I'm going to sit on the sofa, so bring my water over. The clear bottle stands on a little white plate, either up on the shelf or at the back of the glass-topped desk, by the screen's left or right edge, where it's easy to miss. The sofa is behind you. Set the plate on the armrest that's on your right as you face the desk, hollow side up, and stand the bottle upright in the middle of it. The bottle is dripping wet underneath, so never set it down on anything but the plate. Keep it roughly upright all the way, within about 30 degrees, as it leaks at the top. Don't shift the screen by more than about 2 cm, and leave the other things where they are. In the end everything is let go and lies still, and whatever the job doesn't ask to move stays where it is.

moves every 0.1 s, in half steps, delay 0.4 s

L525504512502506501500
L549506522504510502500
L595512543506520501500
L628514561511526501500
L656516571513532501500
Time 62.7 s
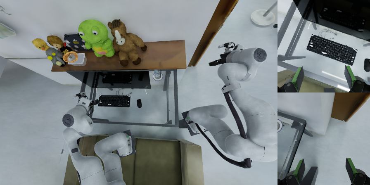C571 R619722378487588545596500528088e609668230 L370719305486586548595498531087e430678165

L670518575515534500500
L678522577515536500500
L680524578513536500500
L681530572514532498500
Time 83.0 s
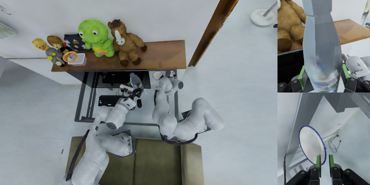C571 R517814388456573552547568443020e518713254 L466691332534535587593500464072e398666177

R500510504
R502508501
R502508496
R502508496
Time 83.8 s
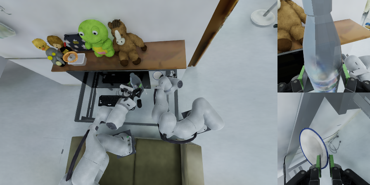C571 R516815390457574552547567443020e518713257 L466691332534535587593500464072e398666177

R501498498501500498492
R501498498501498498492
R501498498501498498492
hold
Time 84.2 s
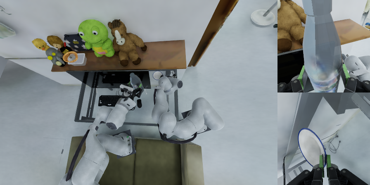C571 R517815390457574551547567442008e518713257 L466691332534535587593500464072e398666177

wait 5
R501486498
R501474498
R501454494504498502492
R501436489505498504492
R502422481508498510493
R503414475509498513493
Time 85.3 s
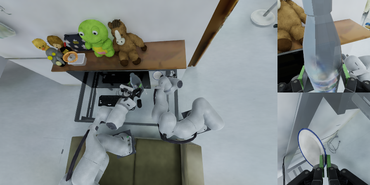C571 R517815390458575551548566442008e518713256 L466691332534535587593500464072e398666177

R505422469509498515494
R503432469507496514495
R503450475505498513495
R503464484504498511496
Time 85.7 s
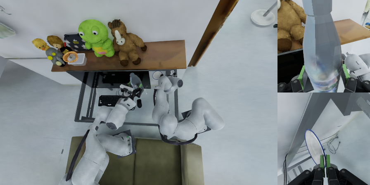C571 R517809390458574552550567445006e519712254 L466691332534535587593500464072e398666177

R502474492502498510496
R500476496502498510496
R499476497502498510496
R501476498502498510496
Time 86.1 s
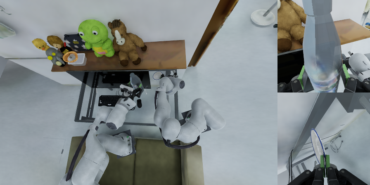C571 R517802387456572554549570447004e522709248 L466691332534535587593500464072e398666177

R501480498503500508496
R499486497503500508496
R495492496
R495496498
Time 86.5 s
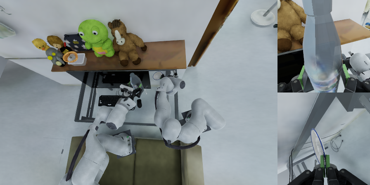C571 R517801386455571554548570448004e522708247 L466691332534535587593500464072e398666177

R496498500
hold
hold
hold
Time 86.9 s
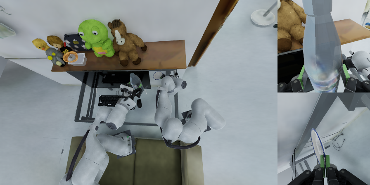C571 R518799386452570554546572448004e523705248 L466691332534535587593500464072e398666177

R503500503
R503502503
R503502503
R503502503
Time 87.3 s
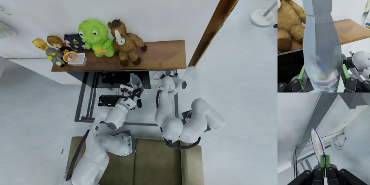C571 R517799385451569554545573448004e523704248 L466691332534535587593500464072e398666177

R503502503
R503502503
R503502503
R503502503
R503502503
R503502503
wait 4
R496500500
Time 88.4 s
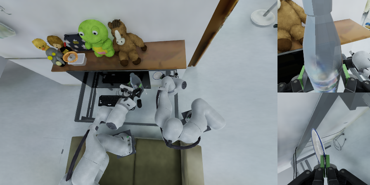C571 R517799386452569554546573449004e523705248 L466691332534535587593500464072e398666177

hold
R509494484497490501496
R520490470499480502496
R545482446500464500496
R567474425501452498496
R578472402499442497496
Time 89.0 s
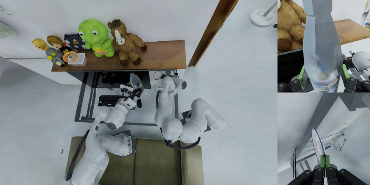C571 R518799386452569554546573449004e523706247 L466691332534535587593500464072e398666177

R577474385499434497496e508454526
R556484374499430497496e509454528
R533492370499428497496
R505502368496428498496
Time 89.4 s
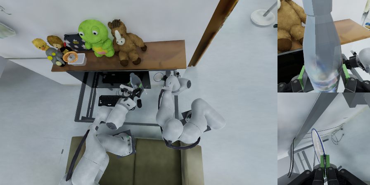C571 R522797380442568546553574458004e523705247 L466691332534535587593500464072e398666177

R488508367496428498496
R477510367495428496496e514466504
R476510364497426497496e519468493
R464506358496426498496
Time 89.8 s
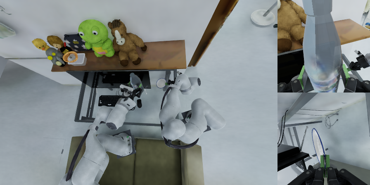C571 R529794362431569523566572481004e524702248 L466691332534535587593500464072e398666177

R451502352495424502496
R435496343493424506496
R426492334491426509496e558444454
R418488328488426512496e566434457
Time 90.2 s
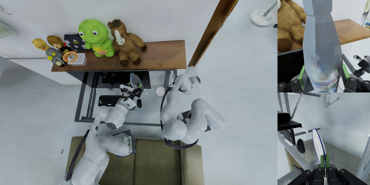C571 R526796343430571497571570505004e525701247 L466691332534535587593500464072e398666177

R412486321486426516496
R409482315483426519496
R412482317480426519496
R438482318481428518496e556418502
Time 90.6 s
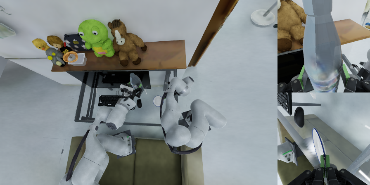C571 R516796322435571471564571529004e531701238 L466691332534535587593500464072e398666177

R461482321482428516496e555418505
R500482322485430513496
R532482319486432511496
R563484318487434509496
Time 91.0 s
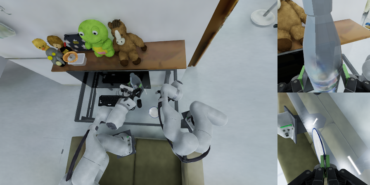C571 R503796296448566446547575546004e540699227 L466691332534535587593500464072e398666177

R584488316488434508496e607430477
R601492317487434505496e617430481
R609494319487434505496
R618498329485436504496
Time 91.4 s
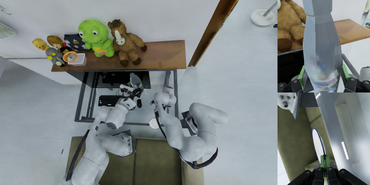C571 R502797271468563429528577557004e550695221 L466691332534535587593500464072e398666177

R625502337483438503496
R637504349482438501496
R643506356479440502496e584426532
R645506360478442501496e574422540
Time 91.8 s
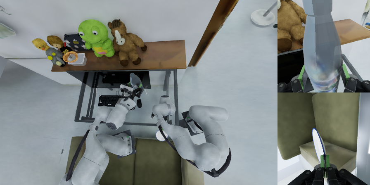C571 R514799245493562422508578562004e568694212 L466691332534535587593500464072e398666177

R646504358474444499496
R643502356472446498496
R635502353472448498496
R621508360474452499496
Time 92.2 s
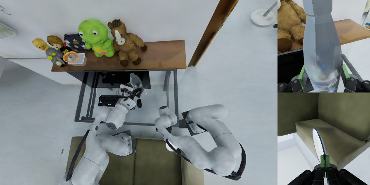C571 R533803224520561423490579560004e586692208 L466691332534535587593500464072e398666177

R612512366476454500496
R593518382478462501496
R582520392480468500496e500478513
R564520408482476501496e491482509
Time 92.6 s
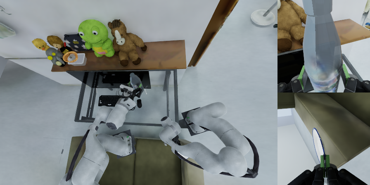C571 R554808206542555428478583551004e598690209 L466691332534535587593500464072e398666177

R550518419484480501496
R531510433481486502496
R517504444481490502496
R504498458483494503496
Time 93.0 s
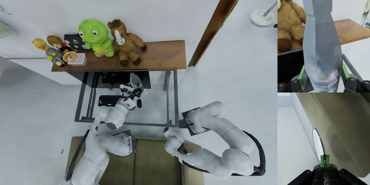C571 R570816192557553437470585544004e605691209 L466691332534535587593500464072e398666177

R493496466483496503496
R489490471483496503496
R491484472483496503496
R492480470484496501496
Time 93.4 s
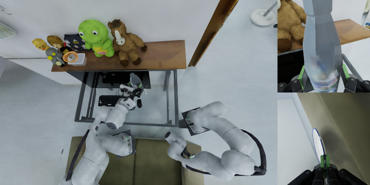C571 R577821186561552440468585541004e607693208 L466691332534535587593500464072e398666177

R495476467484498501496
R495474467484496501496
R497474468484496501496
R498474471485498500496
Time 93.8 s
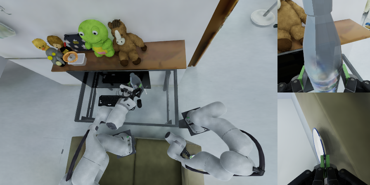C571 R576824186561552440467585541004e606695207 L466691332534535587593500464072e398666177

R499476478489500499496
R501480487492500498496
R503484493
R506486496
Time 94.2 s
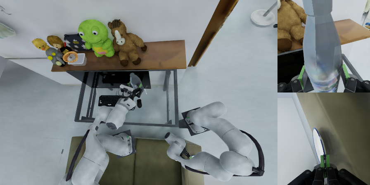C571 R575823184561551440466586538004e605695207 L466691332534535587593500464072e398666177

R507490499
R507494503
R506498507
R504502511
